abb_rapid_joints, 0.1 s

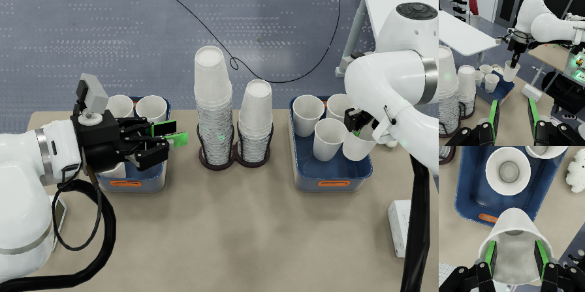R joints 11 7 -5 -100 2 104 -11, 582 -340 233, 0 0 -100, 32 -95 0, 56. L joints -43 -38 11 -139 -73 151 69, 423 80 457, 41 -88 -26, -82 -47 33, 44. Camera 0 -4 1058, 55 1 -83, 0 -100 -2
T_ROB_R: MoveAbsJ [11.2,6.9,-4.8,-99.7,1.7,104.4,-11.5], vmax, fine, tool0;
T_ROB_R: g_MoveTo 56.1;
T_ROB_L: MoveAbsJ [-43.0,-38.1,11.1,-139.1,-72.6,151.1,68.6], vmax, fine, tool0;
T_ROB_L: g_MoveTo 43.7;

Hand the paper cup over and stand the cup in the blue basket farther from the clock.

T_ROB_R: MoveAbsJ [11.2,6.6,-4.9,-99.9,1.7,104.3,-11.4], vmax, fine, tool0;
T_ROB_R: g_MoveTo 56.2;
T_ROB_L: MoveAbsJ [-42.7,-38.3,11.2,-139.5,-72.5,151.5,68.8], vmax, fine, tool0;
T_ROB_L: g_MoveTo 43.8;
